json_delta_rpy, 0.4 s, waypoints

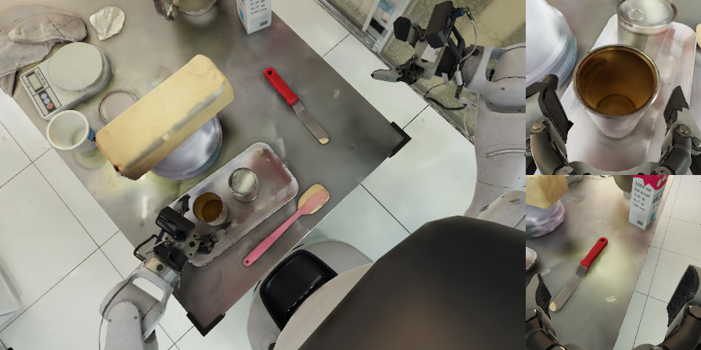R 355 -445 216, 89 37 -24, 39 -92 0, 121. L 367 34 77, 26 -91 -32, -96 -27 0, 98. Camera 229 -2 796, 16 -15 -98, -68 -74 0

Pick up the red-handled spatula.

{"right": {"position": {"x": 14.5, "y": 19.0, "z": -24.4}, "rotation": {"roll": -2.4, "pitch": 5.7, "yaw": -4.2}, "grip": 0.91}, "left": {"position": {"x": -22.3, "y": 46.3, "z": 17.2}, "rotation": {"roll": -2.0, "pitch": 4.7, "yaw": 3.0}, "grip": 0.82}}
